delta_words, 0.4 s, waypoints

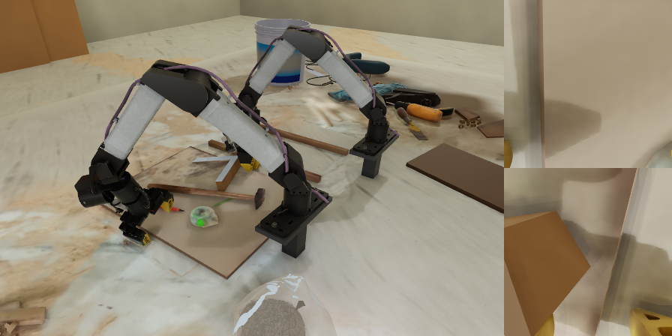R 0 629 1111, 1 93 -38, 46 33 82, 41. L -246 618 794, 26 90 35, 44 -43 79, 88. Camera 649, 0 49 87, 100 0 0

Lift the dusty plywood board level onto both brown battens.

R left 15 down 6 near 17 ccw 1 tipleft 1 close 1 L right 14 down 1 away 16 tipnear 2 cw 1 tipright 1 open 1
